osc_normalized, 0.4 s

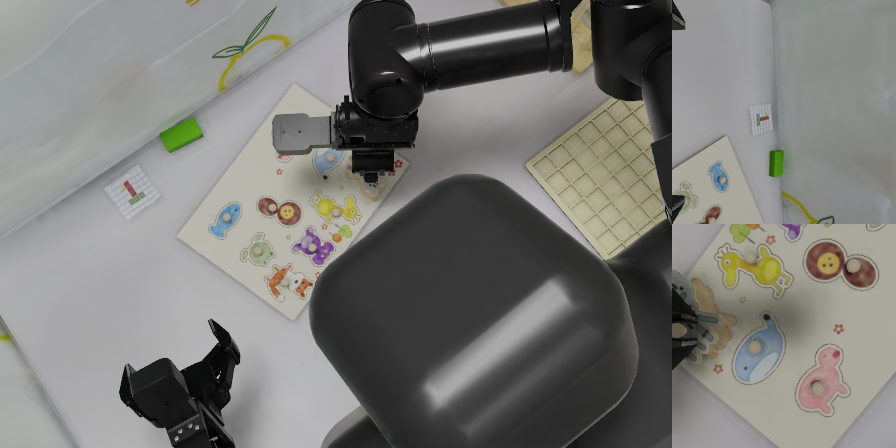R 313 -138 56, 0 0 -100, 82 -57 0, 11. L 253 221 183, 80 -13 -59, -14 -99 3, 107. Camera 115 66 1236, 13 -9 -99, -59 -81 0

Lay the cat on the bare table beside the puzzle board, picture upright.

[0.041, -0.049, 0.012, -0.009, 0.000, 0.304, 1.00, 0.019, -0.059, -0.033, 0.067, 0.106, -0.056, -0.08]
